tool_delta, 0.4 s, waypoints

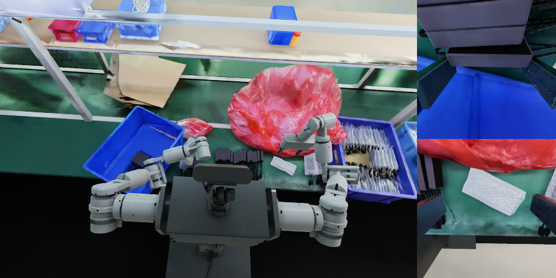R 484 1121 574, -1 100 5, 100 2 -4, 94. L -146 1230 560, -41 91 4, -11 -1 -99, 74. Camera 1275, 2 86 51, 100 -2 0

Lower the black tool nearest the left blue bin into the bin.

R500500500500500500500 L446496372500500500486
